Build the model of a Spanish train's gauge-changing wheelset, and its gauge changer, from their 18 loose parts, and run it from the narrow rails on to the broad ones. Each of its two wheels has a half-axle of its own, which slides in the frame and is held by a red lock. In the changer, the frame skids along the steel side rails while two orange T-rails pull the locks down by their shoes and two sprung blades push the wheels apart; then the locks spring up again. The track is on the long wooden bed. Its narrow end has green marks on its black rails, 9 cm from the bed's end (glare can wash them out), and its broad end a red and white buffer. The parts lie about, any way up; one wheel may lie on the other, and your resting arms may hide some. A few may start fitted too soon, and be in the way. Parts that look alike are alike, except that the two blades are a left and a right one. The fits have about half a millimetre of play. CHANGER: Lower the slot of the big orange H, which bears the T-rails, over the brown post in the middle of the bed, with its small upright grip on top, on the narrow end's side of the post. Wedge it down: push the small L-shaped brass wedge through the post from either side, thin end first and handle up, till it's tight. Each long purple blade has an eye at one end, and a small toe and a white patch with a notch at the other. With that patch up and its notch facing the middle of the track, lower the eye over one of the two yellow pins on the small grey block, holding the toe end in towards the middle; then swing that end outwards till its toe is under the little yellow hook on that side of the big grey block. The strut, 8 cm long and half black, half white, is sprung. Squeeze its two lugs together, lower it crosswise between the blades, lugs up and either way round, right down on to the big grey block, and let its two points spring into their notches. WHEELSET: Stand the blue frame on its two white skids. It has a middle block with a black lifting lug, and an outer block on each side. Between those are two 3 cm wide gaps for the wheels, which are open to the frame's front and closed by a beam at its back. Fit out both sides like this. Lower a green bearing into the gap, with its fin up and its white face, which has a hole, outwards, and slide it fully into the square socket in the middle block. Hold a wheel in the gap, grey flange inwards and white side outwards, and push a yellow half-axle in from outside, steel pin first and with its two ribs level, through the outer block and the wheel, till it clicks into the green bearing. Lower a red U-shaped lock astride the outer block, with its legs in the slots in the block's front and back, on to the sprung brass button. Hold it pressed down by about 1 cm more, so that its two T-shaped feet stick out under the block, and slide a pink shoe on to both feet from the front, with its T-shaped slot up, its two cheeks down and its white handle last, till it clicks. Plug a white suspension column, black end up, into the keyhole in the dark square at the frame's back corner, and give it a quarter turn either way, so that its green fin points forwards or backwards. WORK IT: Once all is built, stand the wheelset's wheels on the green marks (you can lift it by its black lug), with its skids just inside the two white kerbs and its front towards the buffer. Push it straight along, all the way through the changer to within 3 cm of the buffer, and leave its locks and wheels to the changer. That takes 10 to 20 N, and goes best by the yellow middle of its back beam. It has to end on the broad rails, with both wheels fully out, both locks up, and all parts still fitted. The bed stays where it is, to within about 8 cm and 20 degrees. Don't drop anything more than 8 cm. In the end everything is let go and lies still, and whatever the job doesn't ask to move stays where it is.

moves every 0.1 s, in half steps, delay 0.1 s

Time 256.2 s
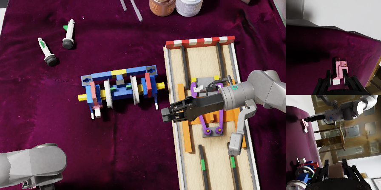C571 R514714309403509476487402517029e605660269 L427760271468594493409467475027e386649259

L500504496
Re496490504
Re496490504
hold
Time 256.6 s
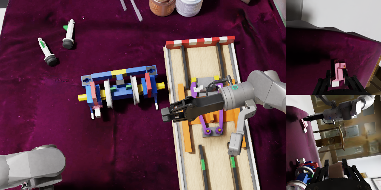C571 R513714309403508476488402517029e605659270 L427760270467594492409466475027e385652257

hold
hold
L492516499498500500494
L486528497498500500494
L486530493498500500495
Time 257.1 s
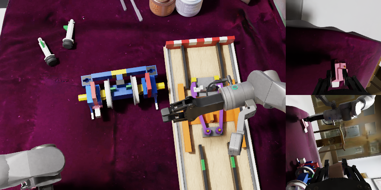C571 R514714309403508476487402517029e605659270 L426762271468594492409467475024e384653257

L492518493e493520488
L494514494e491522487
L496516496
L496516498
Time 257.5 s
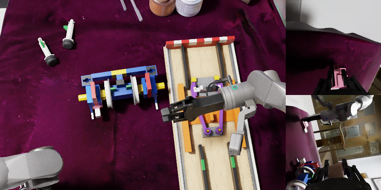C571 R514714309403508476487402517029e605659270 L424766270467594491409466476021e384656256

L496514498
L496514498
L496514496e496516492
L496514498e495516490
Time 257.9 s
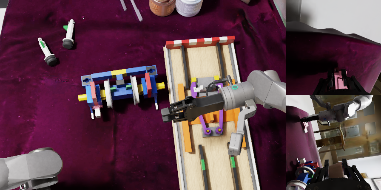C571 R514714309403508476487402517029e605659270 L423769270468594491409466476021e384657256

L498510496
hold
hold
hold
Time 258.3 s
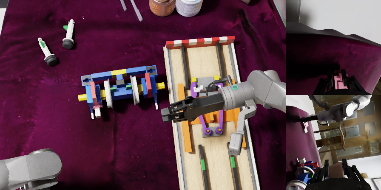C571 R513714309403508476487402517029e605659270 L423770269467594491409466476021e383659255

hold
L500500500502500500480
L500500500502500500480
L502500498500500500490
L502500498498500500490
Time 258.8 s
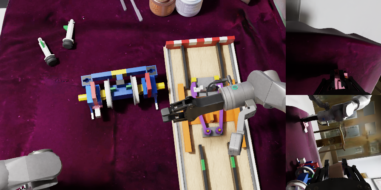C571 R513714309403508476487402517029e605659270 L423770270467594492409466475011e383659255

L500500498498500500490
L504472502500502498490
L506444504500506496490
L528456528500514492490
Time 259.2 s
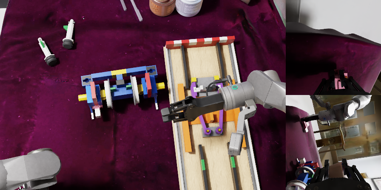C571 R513714309403508476487402517029e605659270 L423769269467594491409466476012e383658254

L545482549497520490490
L552494559497522488490
L552496557497522488490
L552498555497522490490
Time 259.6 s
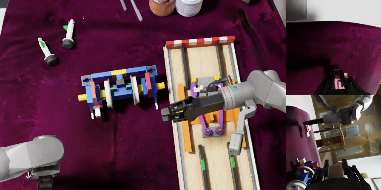C571 R513714309403508476487402517029e605659270 L431763278474596493404473491012e385656258

L554500555499522490490
L557488547497522488490
L559476538497520488490e534474538
L561470540499522488490e536468538
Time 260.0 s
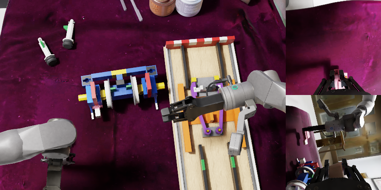C571 R513714309403508476487402517029e605659270 L443762287481598494402482507012e391654266

L532482524500514496490
L531478518498512496490
L547466517495518490490
L560456526499522488490
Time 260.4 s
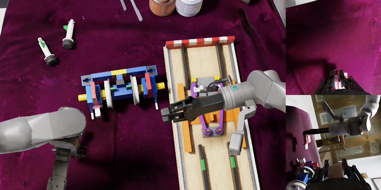C571 R513714309403508476487402517029e605659270 L451757291486599493403487519012e396650271

L535472518500512494490e521470515
L535470514500512494490e523466515
L543460515498520492490
L555452519497522488490
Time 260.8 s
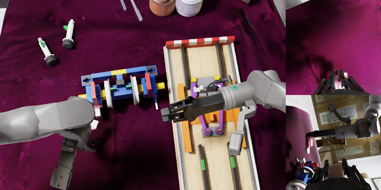C571 R513714309403508476487402517029e605659270 L459751294491599493404493528012e399645274

L535470514500512492490
L533470512500512494490
L545458511497520490490e523474511
L557448516497522488490e527472512
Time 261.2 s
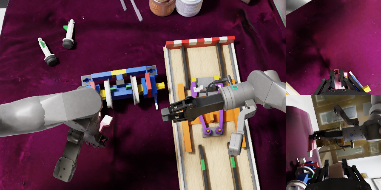C571 R513714309403508476487402517029e605659270 L469743296497600491409501542012e403642276

L533468512500512494490
L533468510500512494490
L542456505497518490490
L553444511497522488490
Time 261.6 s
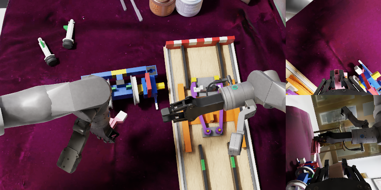C571 R513714309403508476487402517029e605659270 L477735298502599490415507552012e406638277

L530466506500512494490
L522462495500512494490
L519454483498516492490
L519450485497516490490
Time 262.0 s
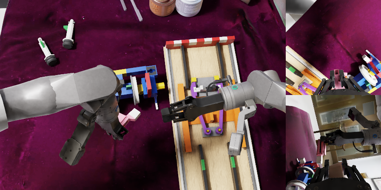C571 R513714309403508476487402517029e605659270 L483727298506599487422513561012e409636278

L513460487498514492490
L509474491500508494490
L514482493500506496490
L516484493500506498490
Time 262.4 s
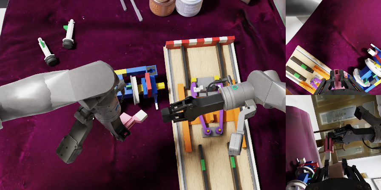C571 R513714309403508476487402517029e605659270 L485720296510598486428517567012e408634277

L516484493500506498490
L514486497
L512490497500504498490
L512490497500504498490
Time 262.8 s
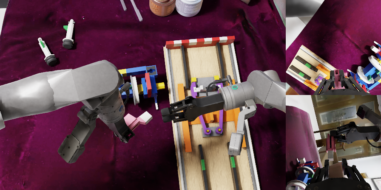C571 R513714309403508476487402517029e605659270 L488717295511598485431518570012e409632277

L512490497500504498490e508486500
L510490495498504498490
L502494500
hold
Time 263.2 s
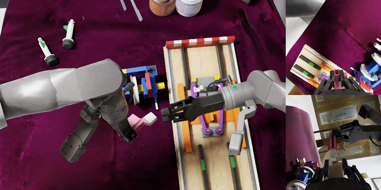C571 R513714309403508476487402517029e605659270 L490715294512598484433520571012e410631277

hold
hold
R484504497
R472508496498500502500
R471510492
